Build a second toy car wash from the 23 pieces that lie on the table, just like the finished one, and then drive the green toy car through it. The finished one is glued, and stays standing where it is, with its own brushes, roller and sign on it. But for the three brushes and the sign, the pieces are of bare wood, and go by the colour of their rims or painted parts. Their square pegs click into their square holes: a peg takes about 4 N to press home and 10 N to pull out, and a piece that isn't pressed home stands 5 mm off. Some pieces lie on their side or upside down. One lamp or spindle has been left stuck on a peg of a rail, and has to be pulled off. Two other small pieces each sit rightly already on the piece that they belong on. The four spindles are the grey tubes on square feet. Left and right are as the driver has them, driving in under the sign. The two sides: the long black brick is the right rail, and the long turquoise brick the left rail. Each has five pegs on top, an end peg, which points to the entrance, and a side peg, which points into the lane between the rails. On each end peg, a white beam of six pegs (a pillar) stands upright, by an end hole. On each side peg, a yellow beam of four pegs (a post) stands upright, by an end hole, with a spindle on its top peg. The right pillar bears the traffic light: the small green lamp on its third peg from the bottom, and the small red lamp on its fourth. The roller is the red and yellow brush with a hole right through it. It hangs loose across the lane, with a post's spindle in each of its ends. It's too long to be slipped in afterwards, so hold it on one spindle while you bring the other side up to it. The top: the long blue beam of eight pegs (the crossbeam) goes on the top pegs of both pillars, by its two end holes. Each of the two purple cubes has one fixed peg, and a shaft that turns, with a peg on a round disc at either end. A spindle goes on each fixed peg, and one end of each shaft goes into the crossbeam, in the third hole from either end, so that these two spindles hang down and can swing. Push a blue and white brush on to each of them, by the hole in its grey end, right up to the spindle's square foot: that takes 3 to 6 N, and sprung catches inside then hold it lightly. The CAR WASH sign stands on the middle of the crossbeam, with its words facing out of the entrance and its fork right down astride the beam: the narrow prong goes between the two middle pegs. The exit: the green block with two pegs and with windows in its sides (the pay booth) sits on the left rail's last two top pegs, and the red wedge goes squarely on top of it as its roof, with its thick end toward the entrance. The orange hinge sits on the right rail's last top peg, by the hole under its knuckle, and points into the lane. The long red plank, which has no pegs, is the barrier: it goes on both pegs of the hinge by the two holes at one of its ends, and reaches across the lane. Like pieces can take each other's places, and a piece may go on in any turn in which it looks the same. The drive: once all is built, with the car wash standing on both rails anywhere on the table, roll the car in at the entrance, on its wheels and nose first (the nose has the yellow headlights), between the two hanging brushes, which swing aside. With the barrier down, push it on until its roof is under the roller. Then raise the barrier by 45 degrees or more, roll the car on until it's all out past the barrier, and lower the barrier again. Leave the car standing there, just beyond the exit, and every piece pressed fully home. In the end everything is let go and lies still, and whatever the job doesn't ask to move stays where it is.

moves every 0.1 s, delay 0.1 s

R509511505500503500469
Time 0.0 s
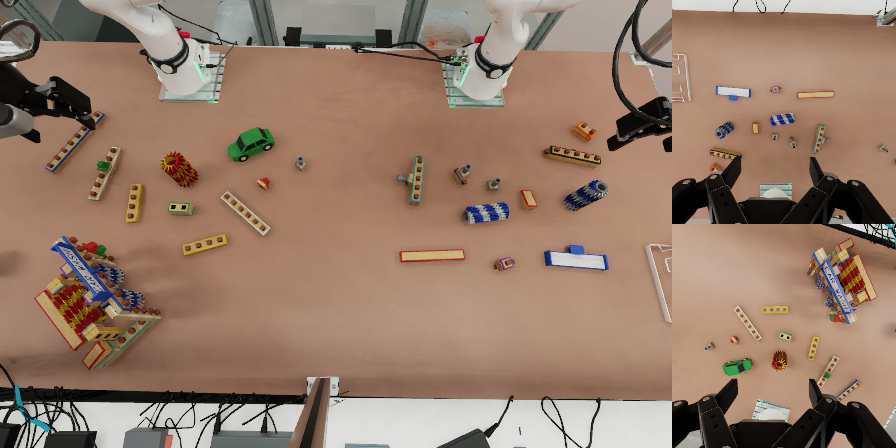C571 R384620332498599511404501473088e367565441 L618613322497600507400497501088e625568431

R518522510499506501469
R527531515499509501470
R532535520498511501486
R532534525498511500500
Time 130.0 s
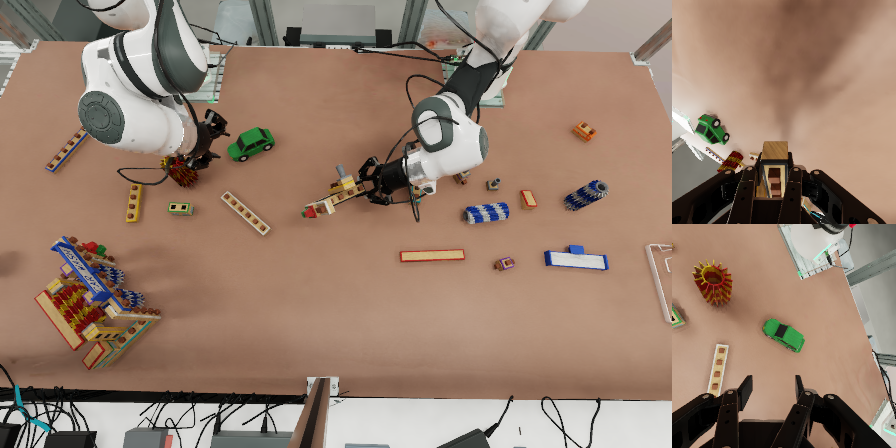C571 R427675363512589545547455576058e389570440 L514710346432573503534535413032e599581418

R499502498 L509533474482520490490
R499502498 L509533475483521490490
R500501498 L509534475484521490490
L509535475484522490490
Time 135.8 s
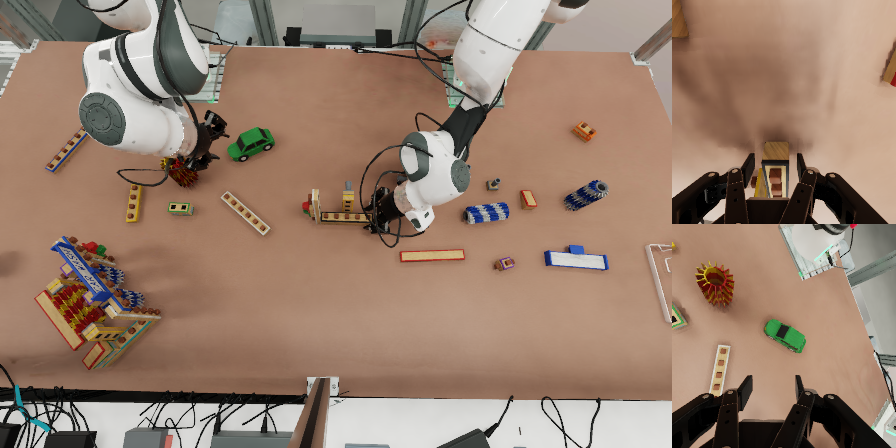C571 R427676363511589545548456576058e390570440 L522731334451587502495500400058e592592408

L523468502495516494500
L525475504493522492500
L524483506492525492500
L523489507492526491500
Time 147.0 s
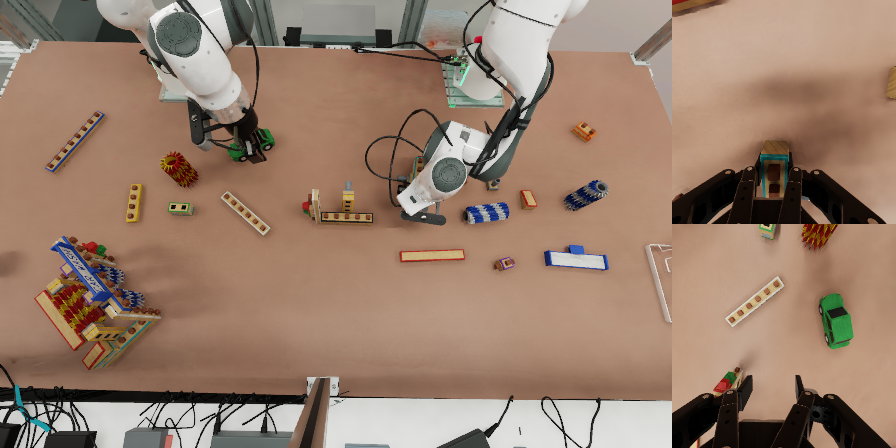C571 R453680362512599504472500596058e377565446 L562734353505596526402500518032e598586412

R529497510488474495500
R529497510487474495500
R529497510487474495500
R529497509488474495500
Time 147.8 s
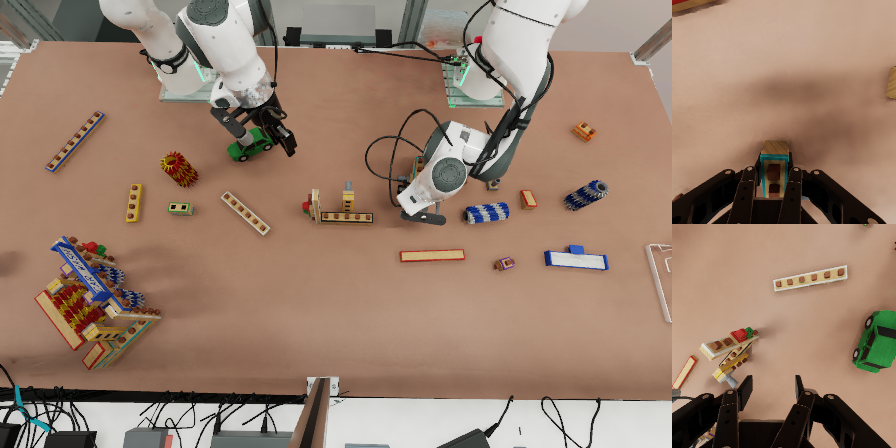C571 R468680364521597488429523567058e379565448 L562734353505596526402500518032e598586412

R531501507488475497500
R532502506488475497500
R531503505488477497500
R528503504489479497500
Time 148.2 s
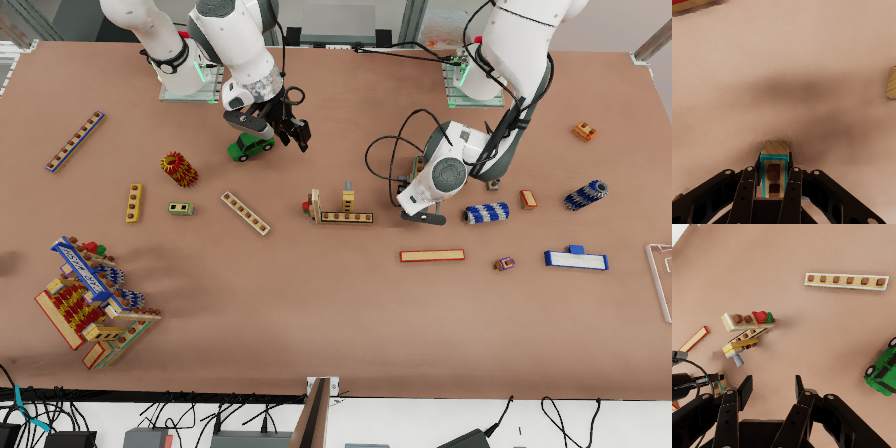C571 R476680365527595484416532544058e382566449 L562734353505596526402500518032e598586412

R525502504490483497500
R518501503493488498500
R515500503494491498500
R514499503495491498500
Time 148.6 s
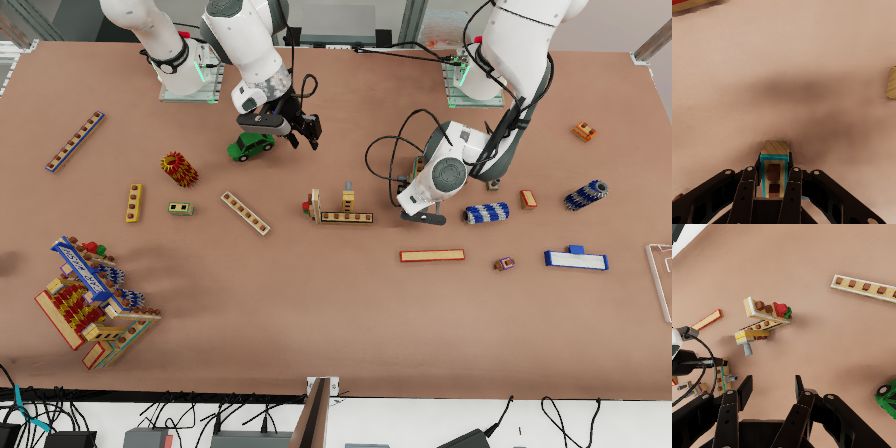C571 R480681365531593481411535529058e386566450 L562734353505596526402500518032e598586412

R515498503495491498500
R515498502495491498500
R515499501494491498500
R513498500495492498500
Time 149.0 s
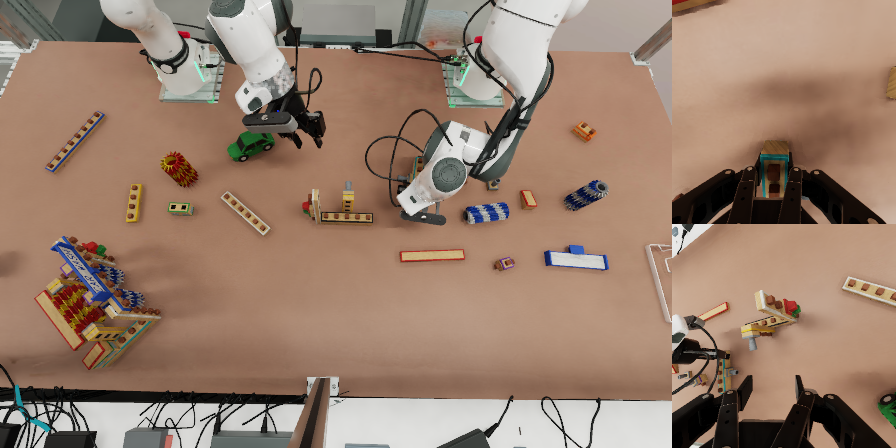C571 R483681366533592480409537519058e387567451 L562734353505596526402500518032e598586412

R510498499496495498500
R508498499497497498500
R507497498
R506497499
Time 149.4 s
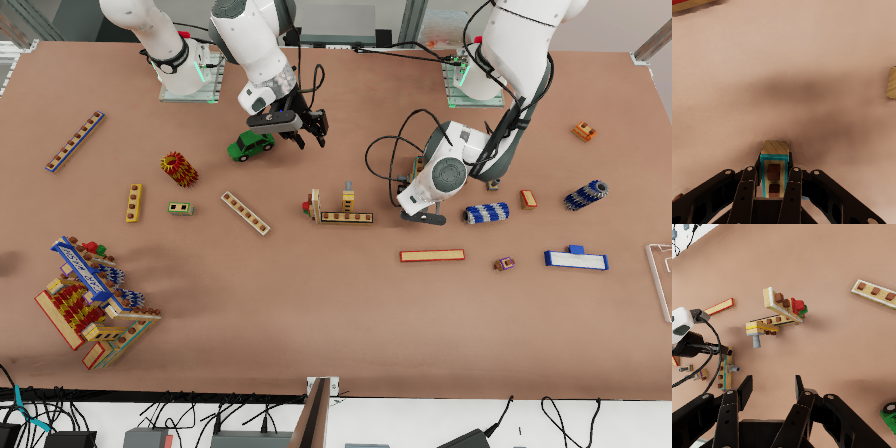C571 R484682366535592480409538515058e388567451 L562734353505596526402500518032e598586412

R506497499
R506497499
R505497500
R503498500
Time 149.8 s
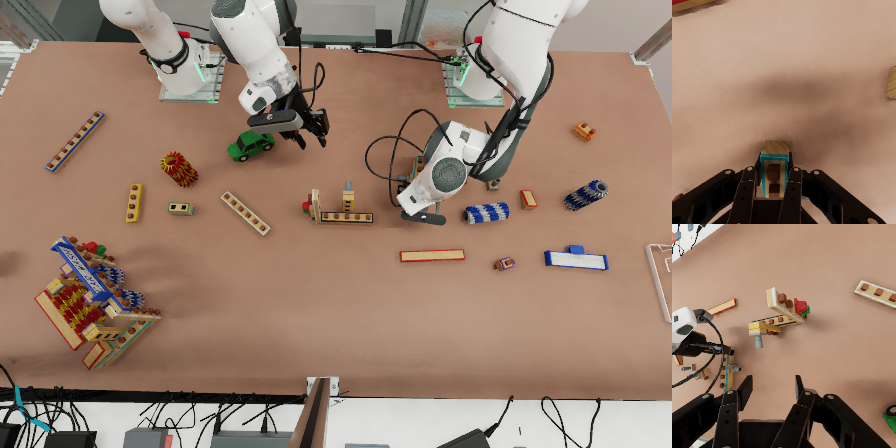C571 R485681366536591479409539514058e388567451 L562734353505596526402500518032e598586412

hold
hold
hold
R508500500497493499500
R517501501493486499500
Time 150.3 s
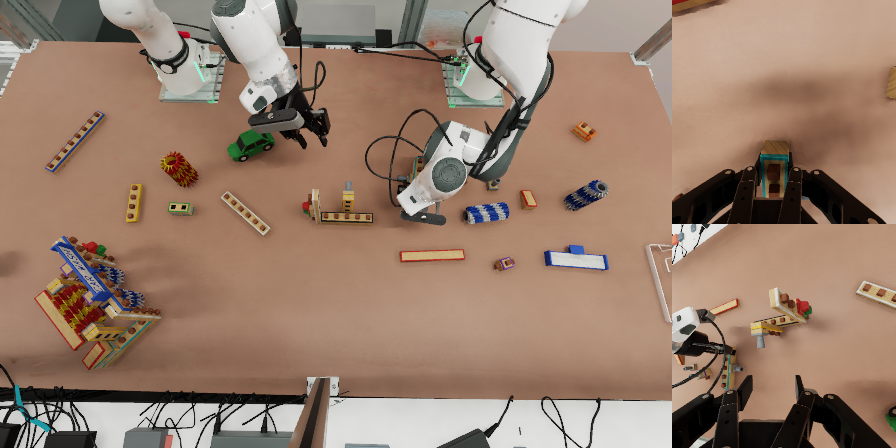C571 R486681366537591479409540512058e389567451 L562734353505596526402500518032e598586412

R524502501490481498500
R527503500488479498500
R529504499487478498500
R530503498487478498500
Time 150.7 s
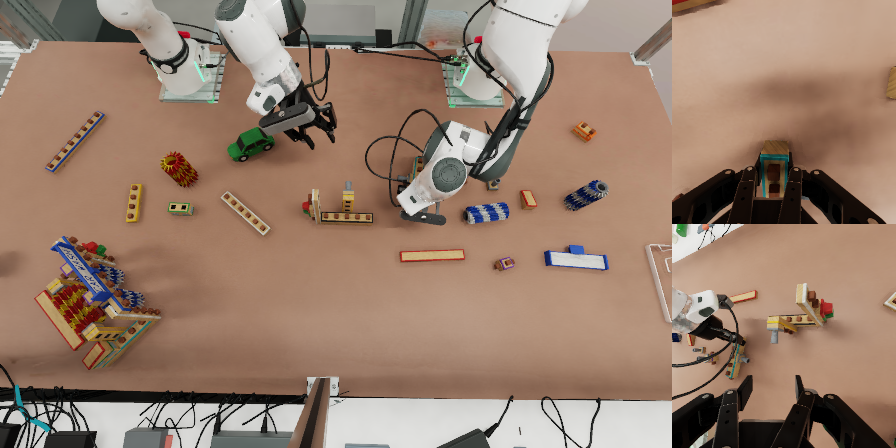C571 R493681368545587478410543488058e393568451 L562734353505596526402500518032e598586412

R530502498486478497500
R531500498486478496500
R532499498486478495500
R533498498486478495500
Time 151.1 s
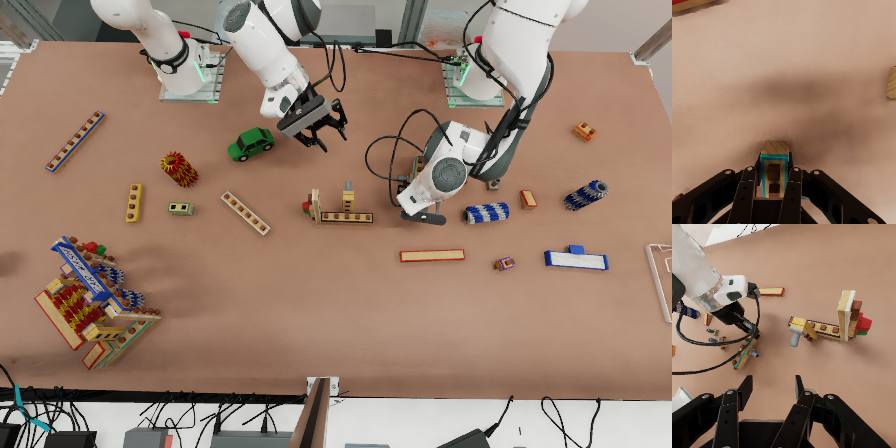C571 R501683368553582477418543462058e398571449 L562734353505596526402500518032e598586412

R534498497485478494500
R535497497485479494500
R536497497484479493500
R537497497483480492500
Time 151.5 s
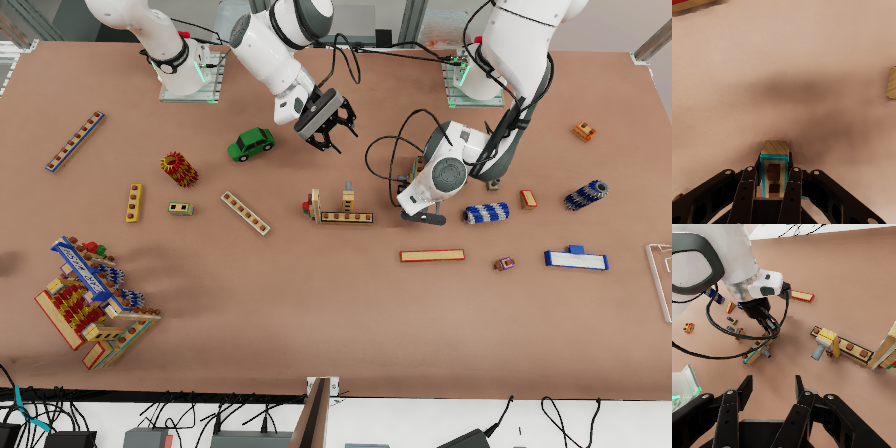C571 R509684369563575479432540439058e402574446 L562734353505596526402500518032e598586412

R538497497483480491500
R539497498483480490500
R540496497483481489500
R540495497483482489500
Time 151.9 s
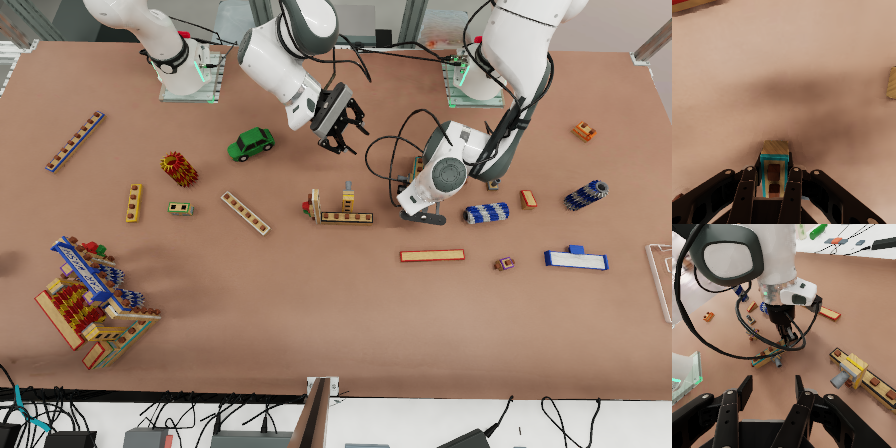C571 R519685370573565480449533420058e407577444 L562734353505596526402500518032e598586412

R540496497482483488500
R539497497481484487500
R538501497480485486500
R537505498480487486500e520519491
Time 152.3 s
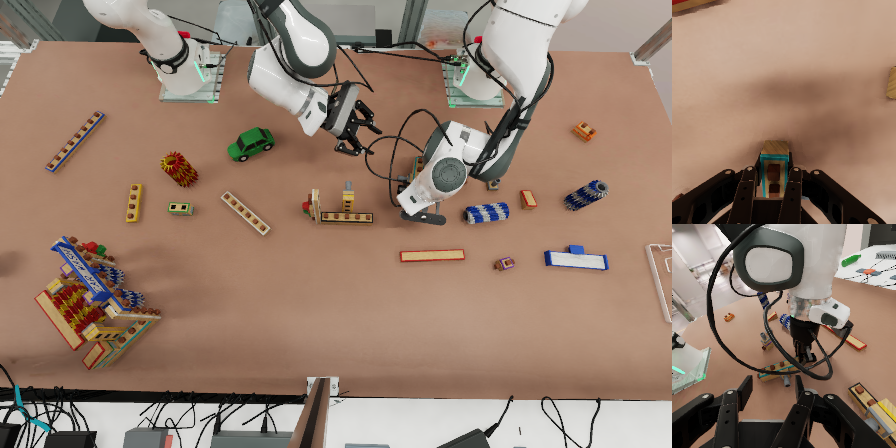C571 R529686370584551483467523408058e411581441 L562734353505596526402500518032e598586412

R533511499479489485500e522522491
R531516500479490485500
R524526498482492486500
R518534496484494488500
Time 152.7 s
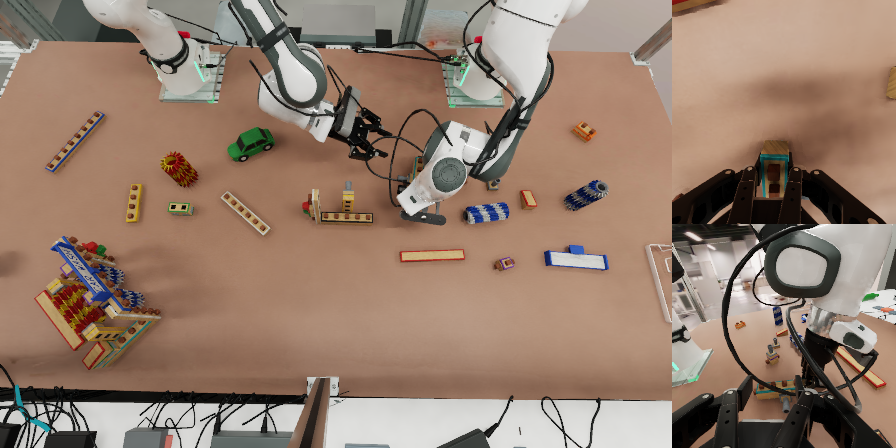C571 R537692372592535483480508402058e417588438 L562734353505596526402500518032e598586412

R513528495489496491500
R509530496493497494500
R508531496496498497500e524527503
R507533497498499498500e524529506
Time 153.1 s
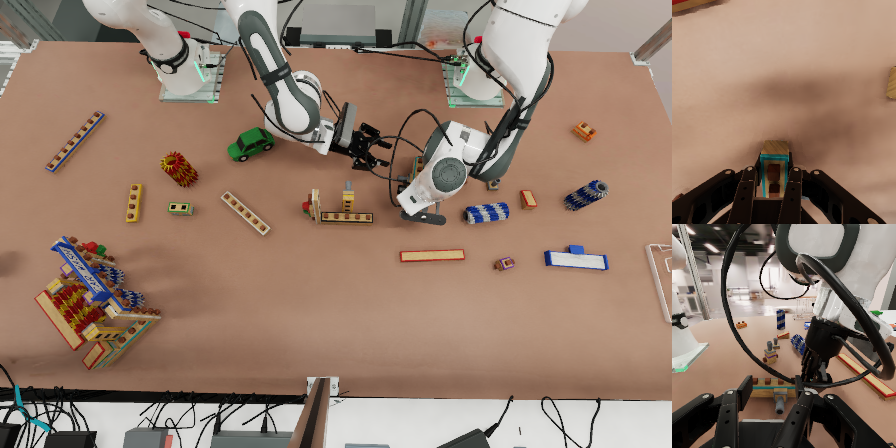C571 R539704371595527483482502402058e424596435 L562734353505596526402500518032e598586412

R507524499
R509528502498498499500
R509529503498498499500
R509530502498498499500
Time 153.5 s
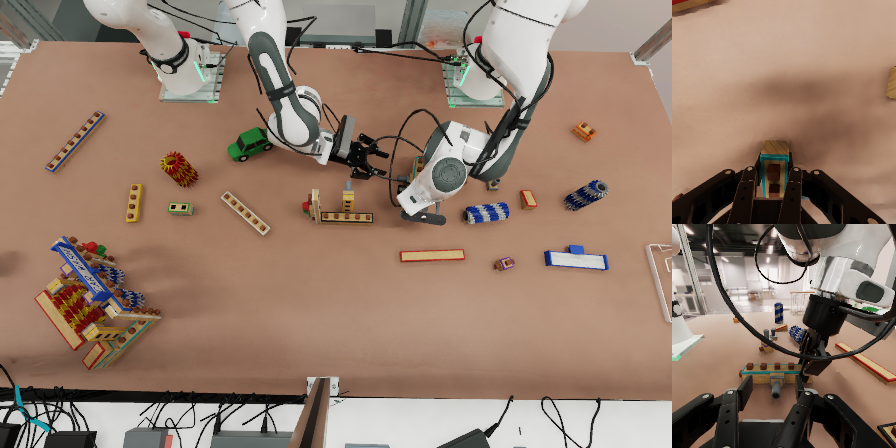C571 R538715370595527482481501402058e429604435 L562734353505596526402500518032e598586412

R508524502498498499500e519526510
R511520501498497498500e518526511
R514515501498497499500
R516511502499497499500
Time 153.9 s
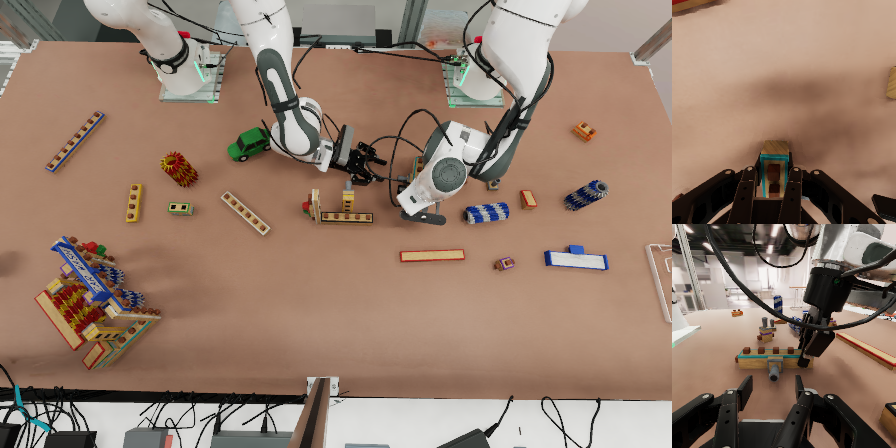C571 R538725370595527482481500402058e433611435 L562734353505596526402500518032e598586412

R516508502
R514502502
R514498501
R515495501
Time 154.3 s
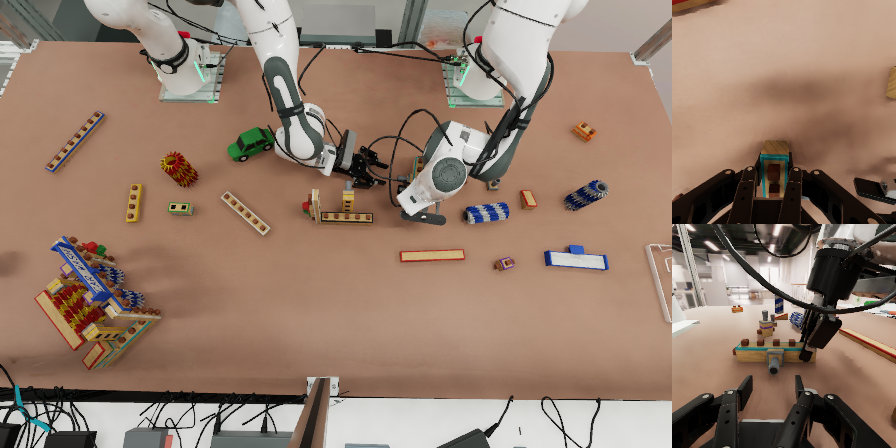C571 R541729369595527482482499402058e435615435 L562734353505596526402500518032e598586412

R516494501e508509513
R517495501e509510513
R517496502
R516496503
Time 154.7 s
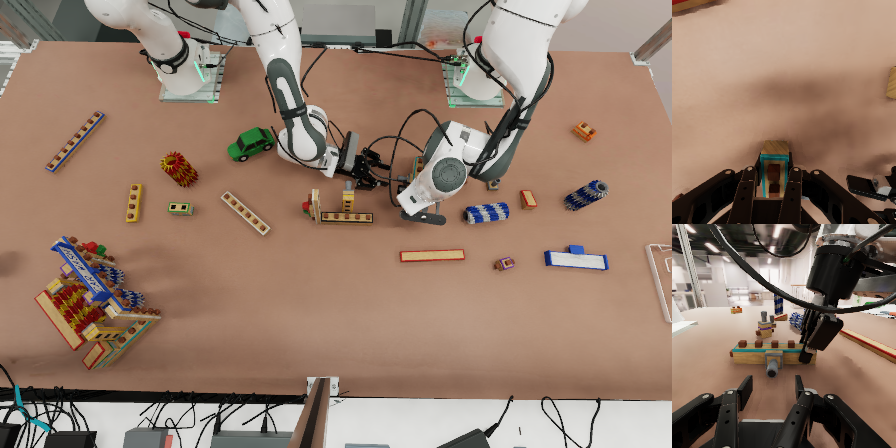C571 R543730369595526483482500402058e436618435 L562734353505596526402500518032e598586412

R512495503
R509494502
R507493502
R507493502
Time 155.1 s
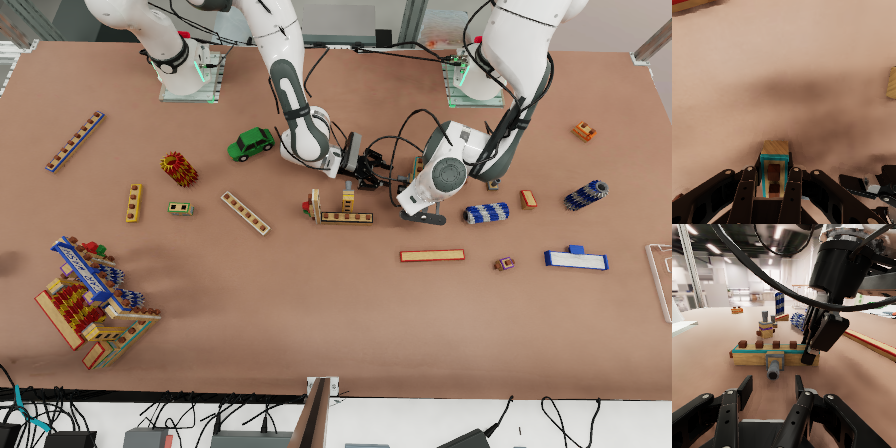C571 R544730369595525483482500402058e437619436 L562734353505596526402500518032e598586412

R507493503
R506494503
R505497504
R502499502
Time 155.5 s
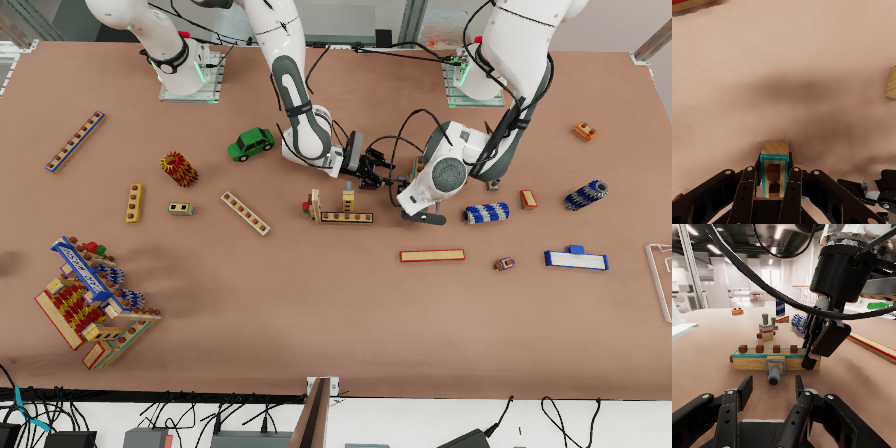C571 R546728369595525484483500401058e437619437 L562734353505596526402500518032e598586412

hold
R498502498
R498501498
hold
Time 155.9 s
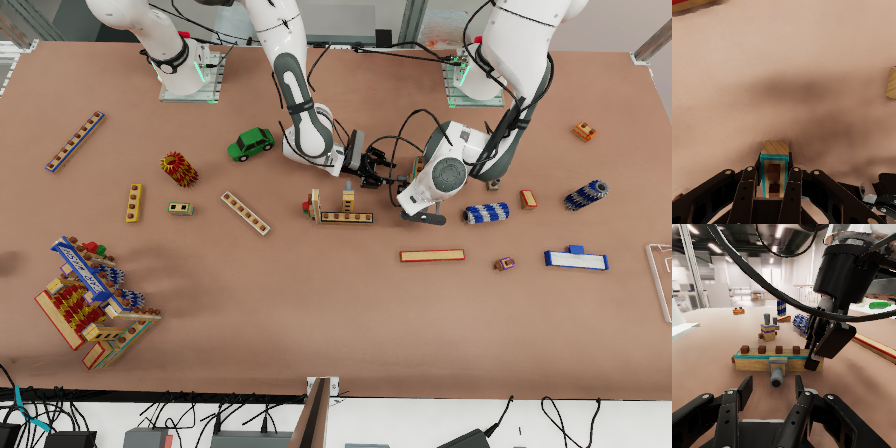C571 R546729370595526484483500401058e438619438 L562734353505596526402500518032e598586412

hold
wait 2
R510501498500501500500
R518503496499502501500
R518504496
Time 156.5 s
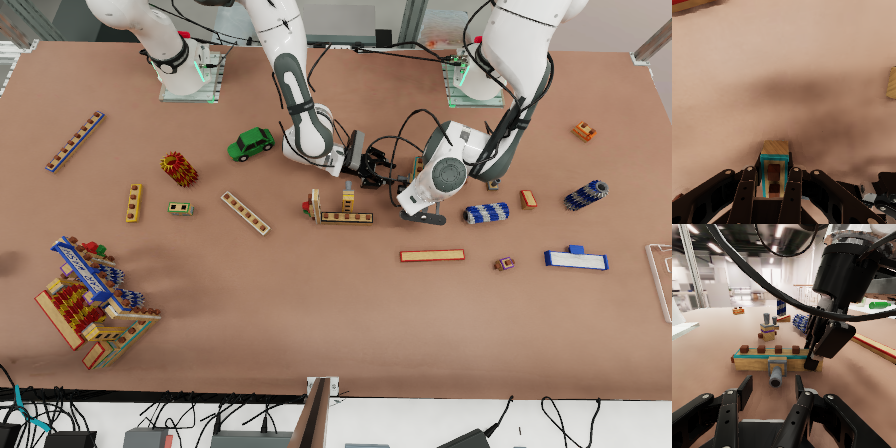C571 R547728369595526484483500401058e438620438 L562734353505596526402500517032e598586412

R520506497
R519508497
R518508497
R513507497
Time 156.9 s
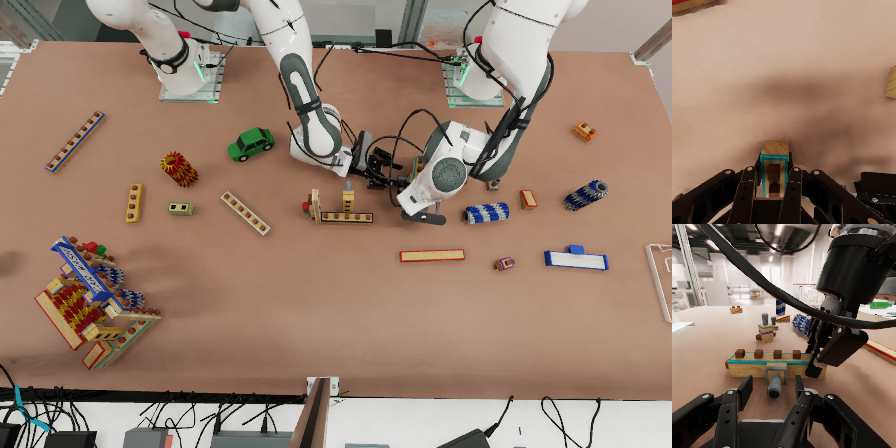C571 R553729369595527483483499401058e439623438 L562734353505596526402500517032e598586412

R512506497
R510505496
R511504496
R510503496
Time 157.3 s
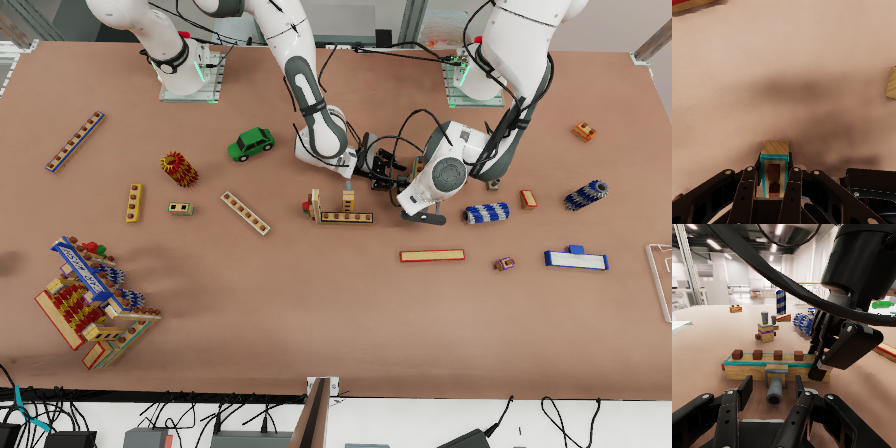C571 R556731368595527483483499401058e440627438 L562734353505596526402500517032e598586412

R510504496
R510504495
R507504495
R505503496
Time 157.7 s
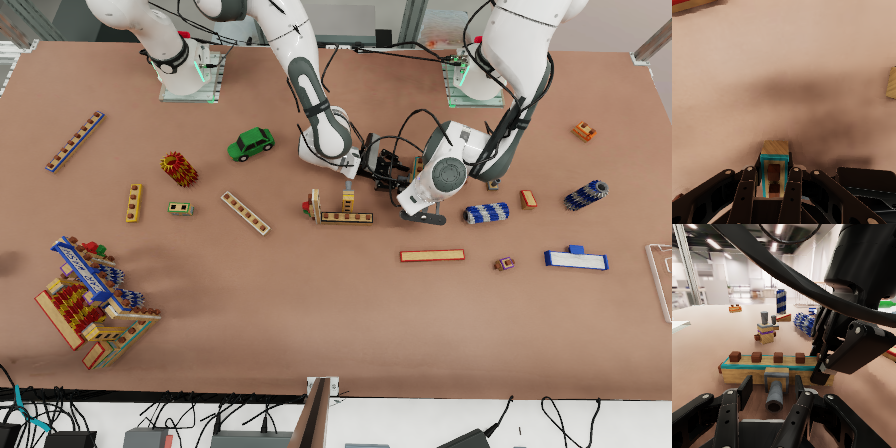C571 R558731368595527484483499401058e440629438 L562734353505596526402500517032e598586412

R503502496
R502501496
R501500497
R501500497
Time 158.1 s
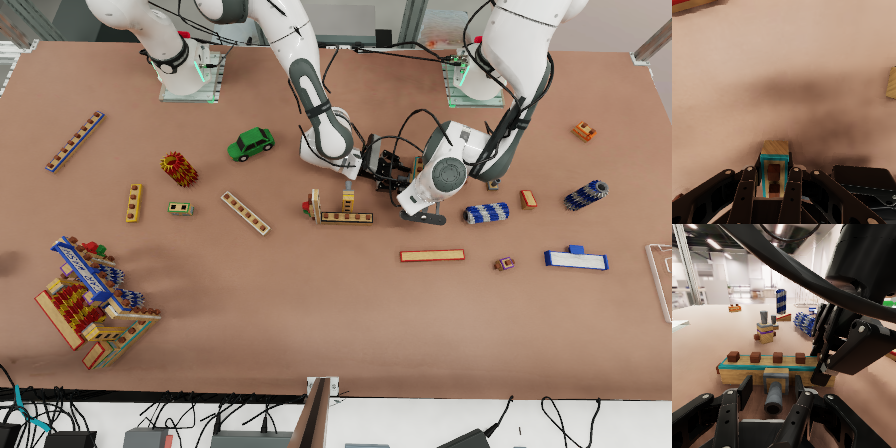C571 R559732368595527483483499401058e440630438 L562734353505596526402500517032e598586412

R501501498
hold
hold
hold
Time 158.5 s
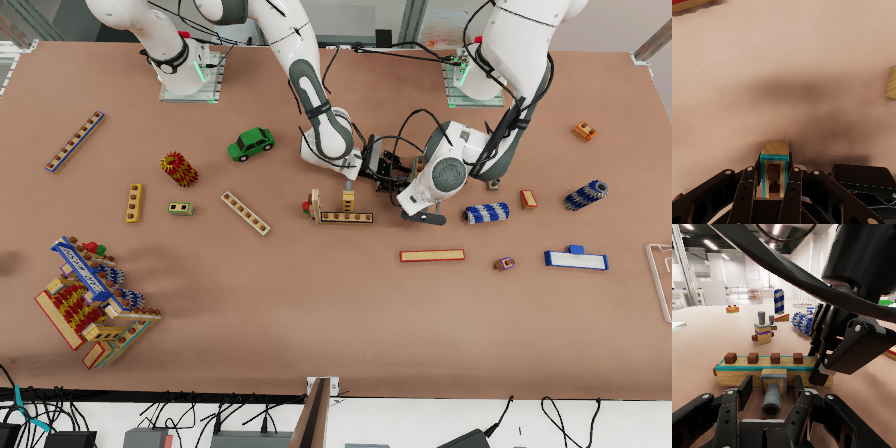C571 R559732367595527482482500402058e440630437 L562734353505596526402500517032e598586412

hold
hold
hold
R500499500499500500460
R499499500500500500460
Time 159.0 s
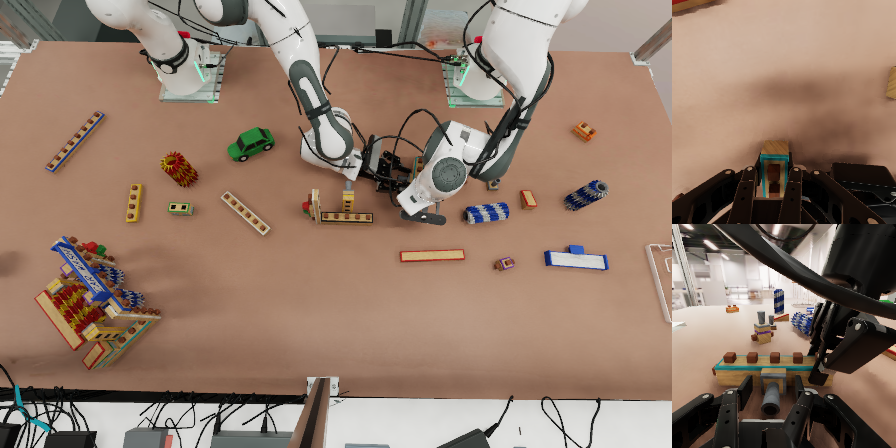C571 R559732367595527482482499402057e440630437 L562734353505596526402500517032e598586412

R499499500500500500460
R499499500500500500460
R500499500500500500469
R499499500500500500469
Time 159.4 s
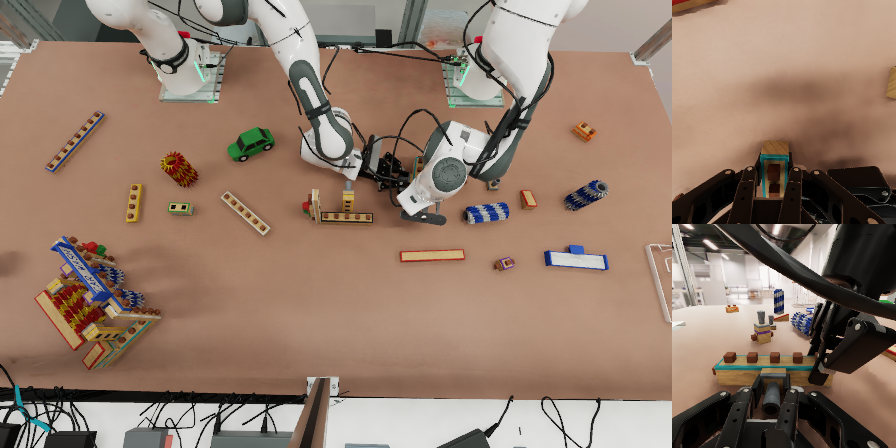C571 R559732367595527482482499402031e440630437 L562734353505596526402500517032e598585412

R500499500500500500469
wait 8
R499489500 L500490500
R500479500 L500480500
R499470501 L500471500
R499463502 L500464502
R498469504 L498471504
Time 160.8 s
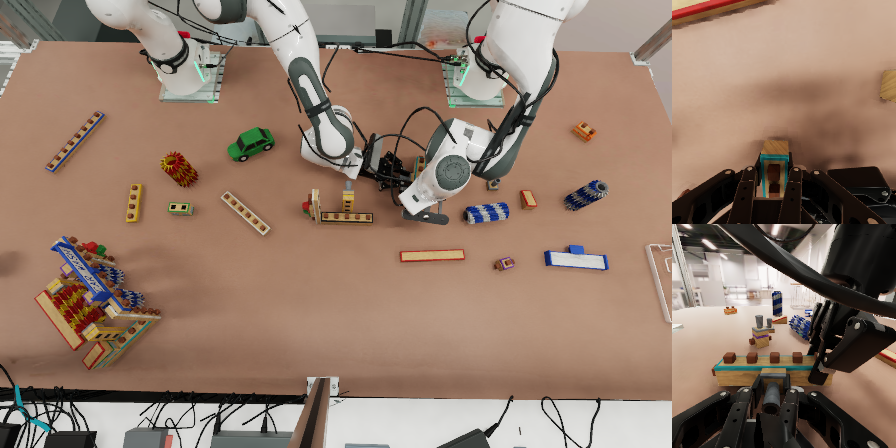C571 R560727366595526481480498402031e440628437 L563729352504597525402500517032e599583414

R497479506 L497481506
R497489508 L497491507
R497496508 L497498508
R497498507 L497500507
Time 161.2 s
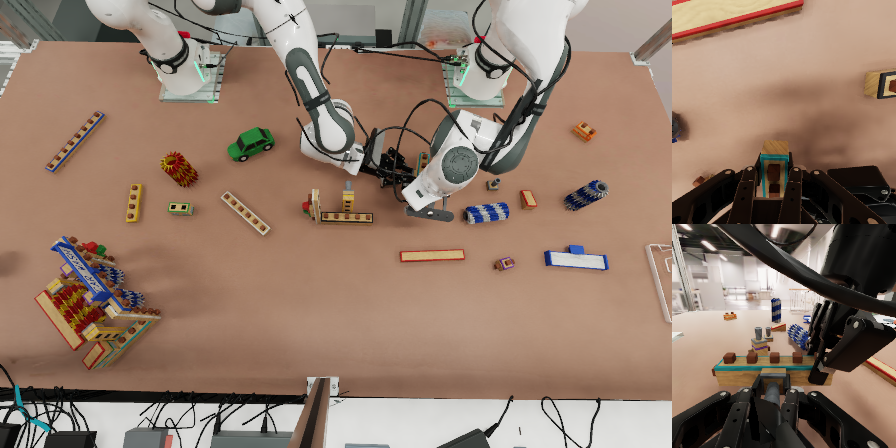C571 R560722366595526480480498402031e439624438 L563724352504597525402499518032e601581416

R497498506 L497500506
R497498505 L497500504
R498498502 L498500502
R499498500
